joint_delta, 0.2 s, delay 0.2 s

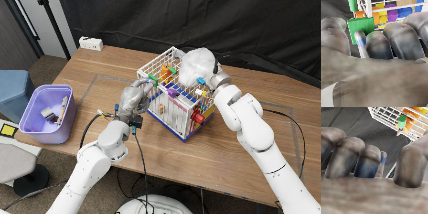R joints -33 -39 -28 -124 -56 -2 27, 600 1 337, 47 34 -82, -81 -20 -55, 74, tips -55 -129 219, -62 -222 220, -19 -163 137, 1 -168 131, 22 -172 125. L joints 67 13 16 -133 -30 32 38, 565 101 293, 67 -73 13, 64 48 -60, 21, tips -40 146 213, -42 191 217, -11 152 137, 10 155 132, 31 158 127. Camera 35 -43 880, 58 12 -80, 21 -98 0

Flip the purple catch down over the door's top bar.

R492501496488492491502499 L495498502503500503503499r500500500
